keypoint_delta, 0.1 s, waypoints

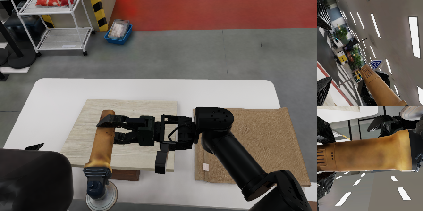R -215 603 364, -100 -3 5, 4 -99 13, 48. L -354 652 331, 58 -24 78, 77 47 -43, 86. Camera 886, -5 80 59, 100 7 0

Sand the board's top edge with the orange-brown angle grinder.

R500501499502458508499540497 L499497508508504483532486480
